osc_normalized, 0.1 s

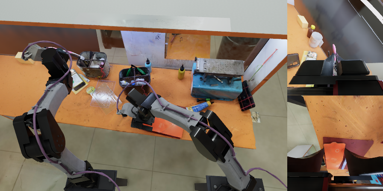R 271 67 21, 2 26 -97, 99 -13 -2, 72. L 535 486 262, 81 59 -9, 50 -60 63, 6. Camera -2 4 854, 45 10 -89, 6 -99 -8

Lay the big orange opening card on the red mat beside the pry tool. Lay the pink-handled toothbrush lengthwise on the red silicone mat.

[0.000, 0.002, -0.001, 0.000, 0.000, 0.000, 0.29, 0.000, 0.000, 0.000, 0.000, 0.000, 0.000, 1.00]
